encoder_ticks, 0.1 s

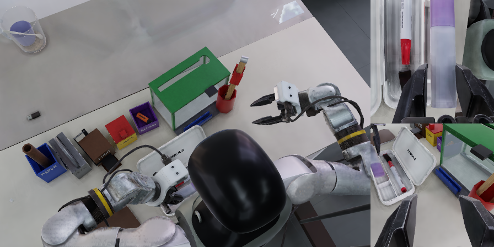R joints 33 -60 -37 -18 45 7 74, 182 -210 150, 40 79 -48, 89 -45 1, 41. L joints -64 70 -73 -48 -76 54 -10, 116 50 59, -17 -49 -86, -97 -9 25, 25. Camera -51 124 968, 34 -19 -92, -49 -87 0
2419,1361,1631,1842,2564,2129,2885,41,1317,2843,1217,1505,1182,2662,1934,25

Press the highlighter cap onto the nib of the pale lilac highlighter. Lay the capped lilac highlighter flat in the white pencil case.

2420,1360,1630,1842,2566,2129,2885,42,1319,2841,1214,1507,1180,2665,1931,0
